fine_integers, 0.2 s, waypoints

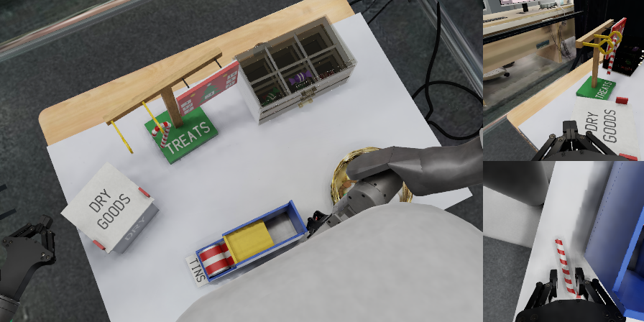R 148 -153 34, -9 29 -95, 95 31 1, 24. L 383 281 186, 69 -70 -20, -71 -70 -1, 0. Camera 123 31 1012, 24 -12 -96, -44 -90 0
14764,-15328,3430,-16876,-23372,-2749,2393,38308,28085,18597,19563,-8223,15954,0

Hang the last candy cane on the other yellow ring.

14553,-15187,2746,-16875,-23332,-2731,2396,38325,28098,18591,19568,-8217,15976,0
